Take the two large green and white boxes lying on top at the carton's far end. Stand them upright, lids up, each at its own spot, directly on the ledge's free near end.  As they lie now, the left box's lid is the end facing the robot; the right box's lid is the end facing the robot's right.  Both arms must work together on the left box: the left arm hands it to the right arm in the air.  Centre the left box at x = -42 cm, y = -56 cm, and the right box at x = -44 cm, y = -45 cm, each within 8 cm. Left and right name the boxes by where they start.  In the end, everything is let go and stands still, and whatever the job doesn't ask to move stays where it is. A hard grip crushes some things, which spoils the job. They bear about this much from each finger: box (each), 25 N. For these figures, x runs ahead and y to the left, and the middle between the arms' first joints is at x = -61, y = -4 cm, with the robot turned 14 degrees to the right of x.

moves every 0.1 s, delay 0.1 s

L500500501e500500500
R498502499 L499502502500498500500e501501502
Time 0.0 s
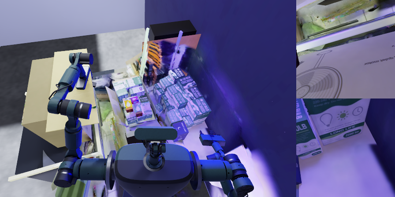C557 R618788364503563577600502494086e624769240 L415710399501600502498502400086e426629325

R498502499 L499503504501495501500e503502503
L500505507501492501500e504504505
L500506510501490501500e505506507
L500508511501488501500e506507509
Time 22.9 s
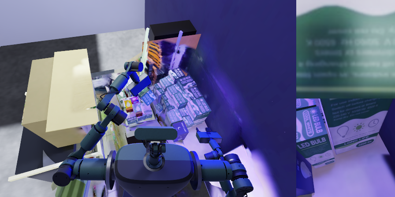C557 R608783371496559581600506501086e624773248 L502735411536593496575474561078e457661343

R425460542513486506500e500519561
R420454537514485504500e500514566
R414448532515483502500e499509575
R414447525515482500500e498502579
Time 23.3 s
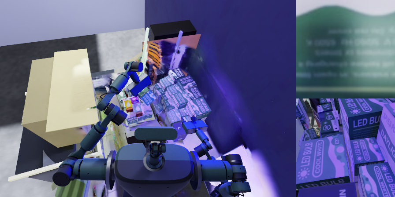C557 R576766388474541587596512524086e624780274 L502735411536593496575474561078e457661343

R417449517515483498500e498494580
R422453509515484495500e497486577
R429460503514485493500e497480573
R439468500513487492500e497475565
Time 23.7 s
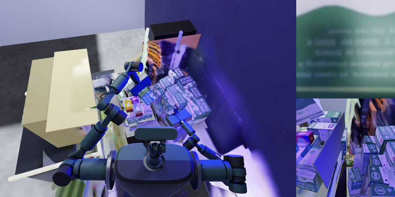C557 R544747394455525586589502546086e623778303 L502735411536593496575474561078e457661343

R450476499513489491500e498472556
R460483498511492492500e499472547
R470489499509494493500e499475537
R480493500507496494500e499481526
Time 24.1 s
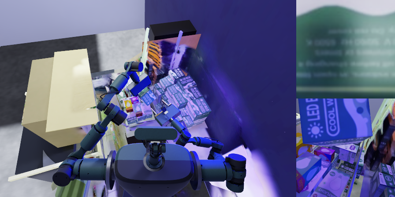C557 R520736393443516580578481559086e622766328 L502735411536593496575474561078e457661343

R489496501504498496500e499488515
R496498500e500495506
hold
hold
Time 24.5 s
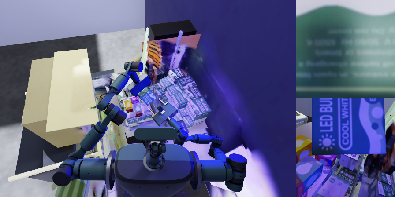C557 R516735393442515580576474560086e621761334 L502735411536593496575474561078e457661343

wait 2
R497501501502503498500
R494501503504507496500
R494500501503505497500
R495500502501502498500
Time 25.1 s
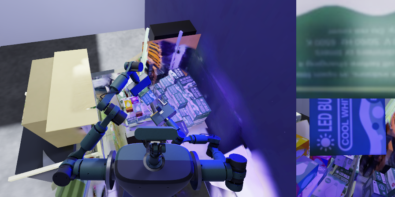C557 R515735394446515583578471556086e618762335 L502735411536593496575474561078e457661343

R496501504501502498500e487507493
R496500504502503498500e485508491
R496501504501503499500
R496501503
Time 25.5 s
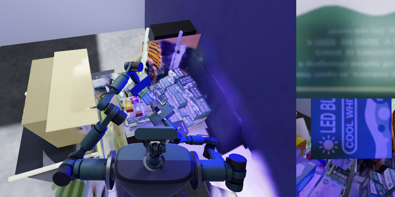C557 R513736395450515585579467552086e612764333 L502735411536593496575474561078e457661343

R497501503501502499500
R498500503
R498500502
R498500503e494505494
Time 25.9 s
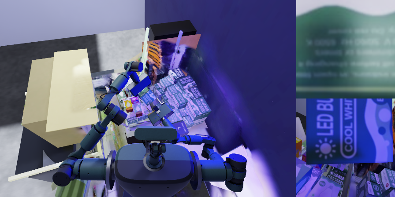C557 R512736396452514587580465549086e610764333 L502735411536593496575474561078e457661343

R498501503e494505493
R498501503
R498500503
R499500503
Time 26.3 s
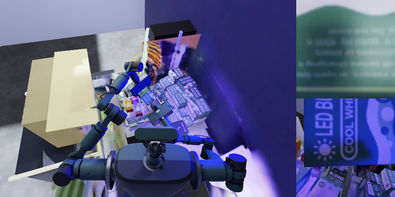C557 R512737398453514587580465549086e608765332 L502735411536593496575474561078e457661343

R499501503
R498501503
R498500503
R499500503e495503496
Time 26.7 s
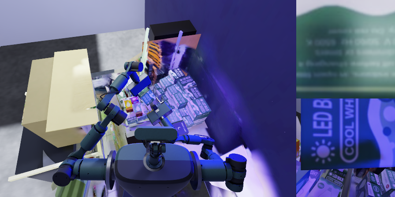C557 R511737399453514587580465549086e608765332 L502735411536593496575474561078e457661343

Re496504495
hold
hold
hold
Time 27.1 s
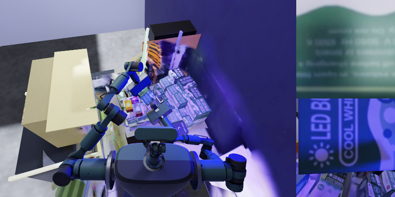C557 R511737400453514587580465549086e607765332 L502735411536593496575474561078e457661343

R502498504
R503496507
R503497505
R501499503500499500500
R500500503
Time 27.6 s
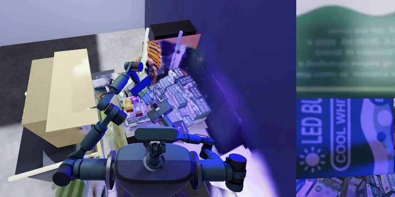C557 R511736401452514587580466549086e608765333 L502735411536593496575474561078e457661343

R499500504498497501500
R498502505497495502500e504502498
R498502505497496502500e502503497
R497502505497497501500
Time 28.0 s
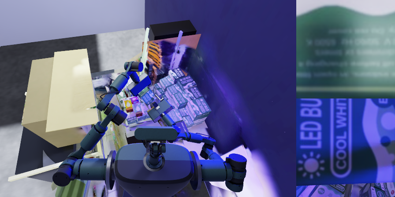C557 R510736403448515584578468555086e609764333 L502735411536593497575473561078e457661343

R498501503
R498500503499499501500
R497502503
R497502503499498501500
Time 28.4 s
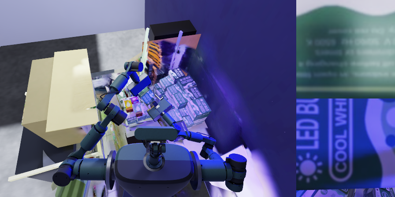C557 R510737404446517582577470557086e610764333 L502735411536593497575474561078e457661343

R497501503
R498501504499499500500e496503497
R498501503e496503496
R498501502499499501500
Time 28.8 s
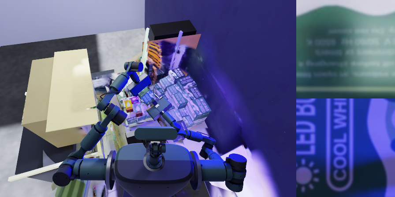C557 R508737406444518581576471559086e609764333 L502735411536593496575474561078e457661343

R498501502
R498501502
R498500502
R498500502
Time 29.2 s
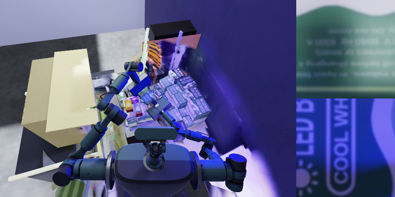C557 R508738406443518580575472560086e609764333 L502735411536593496575474561078e457661343

R498501503499499501500
R497501503
R497500503
R498501502
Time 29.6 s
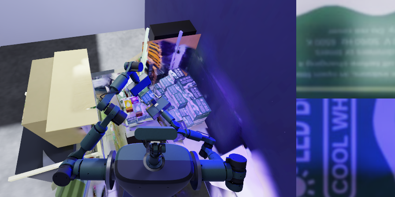C557 R507738408442519580575473561086e609764334 L502735411536593496575474561078e457661343

hold
R500500501500499500494
R500500501500499500494
R500500500500500500488e497503497
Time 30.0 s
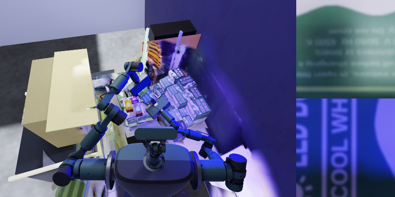C557 R506738408442519579574473561083e609763334 L502735411535593496575474561078e457661343

R500500500500500500488e496503497
R500500500500500500488
R500500500500500500488
R500500500500500500494
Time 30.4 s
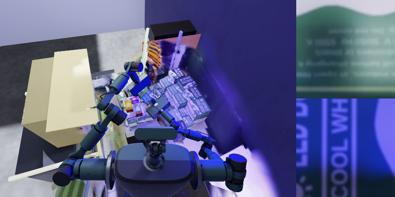C557 R506738408442519579574473561078e608764333 L502735411536593496575474561078e457661343

R500500500500500500494
R500500500500500500494
R500500500500500500504
hold
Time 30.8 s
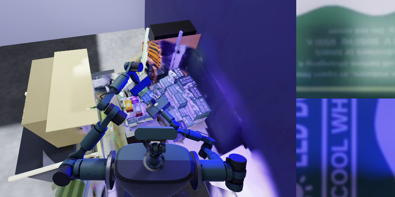C557 R506738408442519579574473561078e608764333 L502735411536593496575474561078e457661343

hold
L500500500500500500514
L500500500500500500508
hold
hold
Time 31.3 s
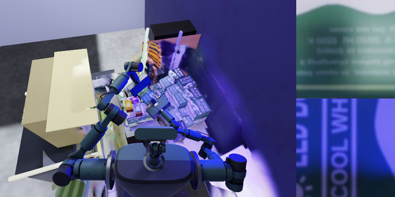C557 R506738408442519579575473561078e608764333 L502735411536593496575474561086e457661343

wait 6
L494483501e494496501
L482451503e483487502
L479445503e481485502
L488472502e490492501
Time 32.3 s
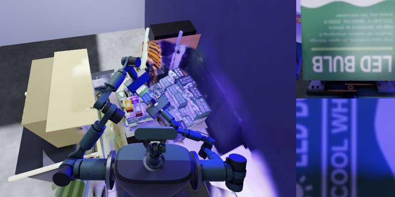C557 R506738408442519579575473561078e608764333 L498722412536593496575474560086e454658344

L497493500
hold
hold
hold
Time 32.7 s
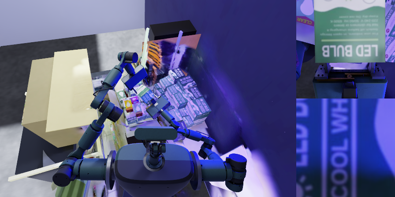C557 R506738408442519579575473561078e608764333 L496717413536593497575473560086e452656343

hold
R503500499e500501499
R511502497500503499500e502504495
R522503493500506497500e503508490
R533504489500509496500e505511484
R544504486500512497500e508514480
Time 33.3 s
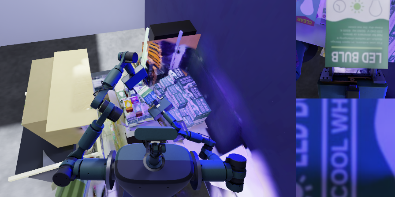C557 R513739406448520583578471556078e609767330 L496717413536593497575473560086e452656343

R554505483499514496500e510515475
R565506479498517496500e510516471
R574506475496519497500e511516468
R581508470494520498500e512515465
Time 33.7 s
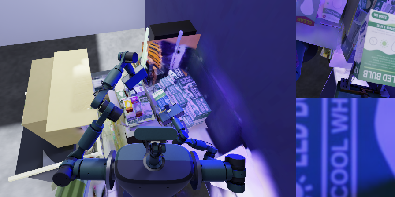C557 R538741398469525592587468538079e613773319 L496717413536593497575473560086e452656343

R585510465493521499500e513513464
R586512461492521499500e513511463
R585515457490521500500e512509464
R580516454489520501500e511507466
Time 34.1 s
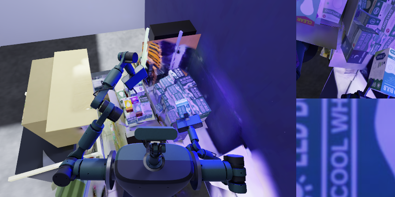C557 R574746382499536593594469513079e618778304 L496717413536593497575473560086e452656343

R572517454489518502500e510505469
R561516457489515502500e509503472
R549514462490513502500e507502478
R535511471493510502500e506501484
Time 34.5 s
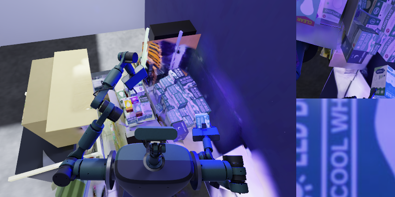C557 R601752365519549585596471496078e622780293 L496717413536593497575473560086e452656343

R520506483496505501500e505500489
R507502493e502500495
hold
hold
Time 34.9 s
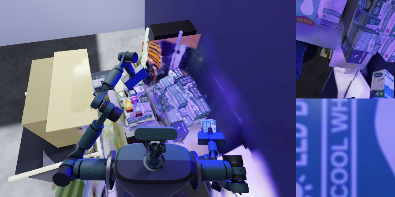C557 R610755357526555579595472489079e623780288 L496717413536593497575473560086e452656343

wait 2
R500503502e502500497
R501511507498502501500e503500496
R504522512494505502500e502500496
R507533517492508504500e501501495
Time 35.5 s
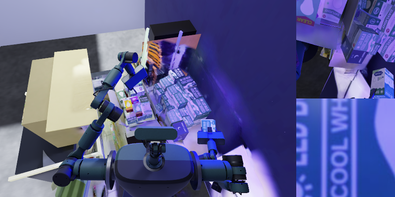C557 R611758359527557578595473487079e624780287 L496717413536593497575473560086e452656343

R512545519489510507500e504500491
R517556517486512510500e504500490
R521562512486514513500e504501488
R523565506486515515500e504500487
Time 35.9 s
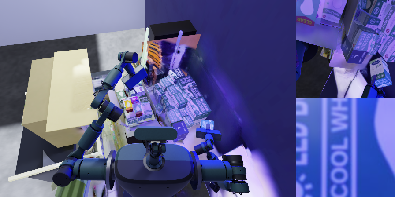C557 R616778366529573562595482476079e625780284 L496717413536593497575473560086e452656343

R522563500486516516500e503500489
R519554495488516515500e501501492
R514540494491513513500e501500493
R508524495495508508500e501500495
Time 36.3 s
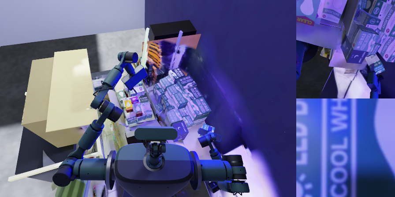C557 R625803366523589541590497457079e626781279 L496717413536593497575473560086e452656343

R504509498499503503500e500500497
R501502500
hold
hold
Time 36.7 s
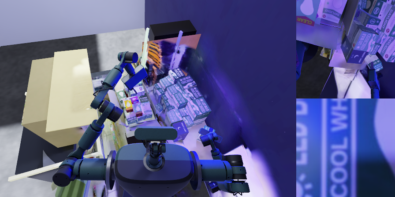C557 R626807365520591537588500452079e626781278 L496717413536593497575473560086e452656343

hold
R500502500
R500503499
R500503500
R500504500
R500504500
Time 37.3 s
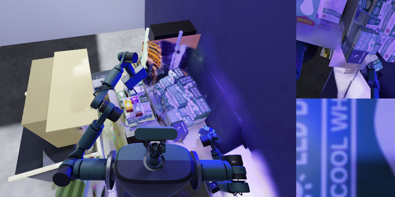C557 R626808365520590538588500453079e626781277 L496717413536593497575473560086e452656343

R500504500
R500503500
R500502500
R500503500
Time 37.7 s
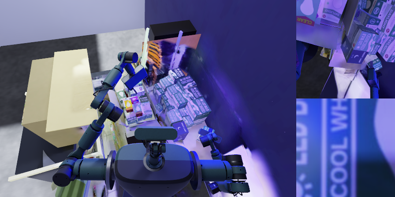C557 R626809365520590538588500453079e626781276 L496717413536593497575473560086e452656343

R500503500
R500503500
R500503500
hold
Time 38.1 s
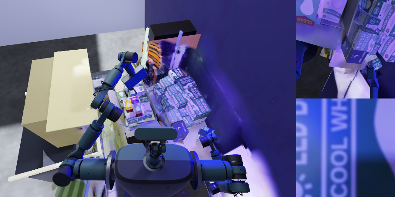C557 R626810365520590538588500453079e626780276 L496717413536593497575473560086e452656343

hold
hold
hold
R500500500500500500514
R500500500500500500508
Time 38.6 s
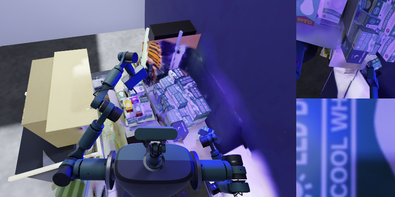C557 R626811365520590538588500453081e626780275 L496717413536593497575473560086e452656343

hold
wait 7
R500496501e499501505
R499485503e498501514
R498471505500501500500e498502526
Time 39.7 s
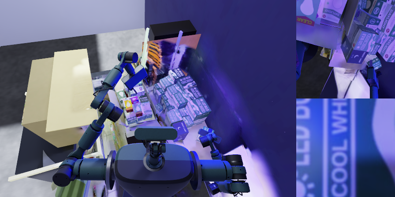C557 R626809366520590538588500452086e626781277 L496717413536593497575473560086e452656343

R498460505e497501536
R498454503e496499541
R497453499e495497543
R498456496e495495542
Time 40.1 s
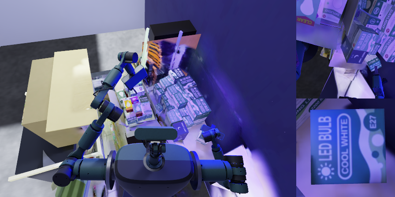C557 R626793366521590537587500451086e625780291 L496717413536593497575473560086e452656343

R499462494e496493537
R499471494e497493530
R500483495e498495518
R500493498e499498507
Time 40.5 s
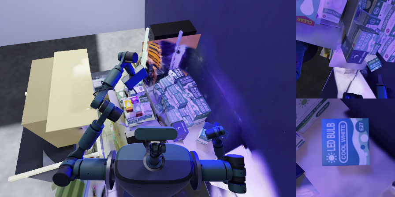C557 R625779364521590538587500451086e623778304 L496717413536593497575473560086e452656343

hold
hold
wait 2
L499501502e500501501
L496503508502499501500e500502502
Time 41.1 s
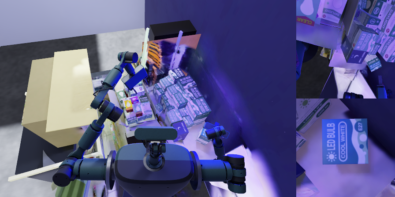C557 R625778364521590538587500451086e623778306 L496718412536593497575473560086e452656344

L492507515504497502500e500502501
L487510522506495503500e499502502
L482513529508494504500e499503503
L476515535510493505500e498505504
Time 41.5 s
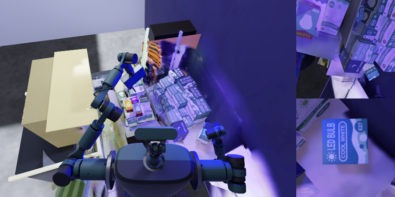C557 R625778364521590538587500451086e623778306 L493720418533594503574472561086e452657344

L471517539511492506500e498506505
L466516543513492508500e497507506
L461516547514493509500e497508507
L457514548515493509500e496509508
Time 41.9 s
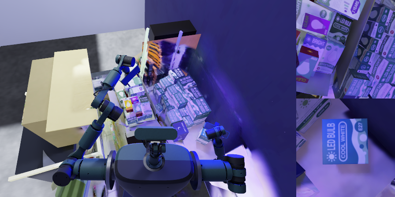C557 R625778364520590538587500451086e623778306 L479727438521594526569467564086e451660346

L454512549516494510500e497509507
L452509549517496511500e497509507
L452506547518498512500e497509506
L453503545518499513500e497509506
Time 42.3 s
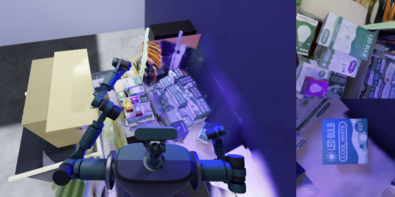C557 R625778364520590538587500451086e623778306 L460731459505586550570461560086e449664349

L456500543518502514500e497511507
L461498539518504514500e497511507
L467497535517506514500e497511506
L474497532515509514500e496513507
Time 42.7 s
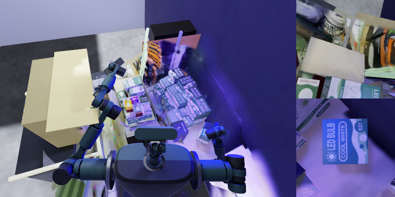C557 R625778364520590538587500451086e623778306 L444731475492571570578460549086e448668352

L482499527514512514500e496513507
L490501522513514513500e496512506
L498504517511515512500e496513506
L504509512509516512500e496513506
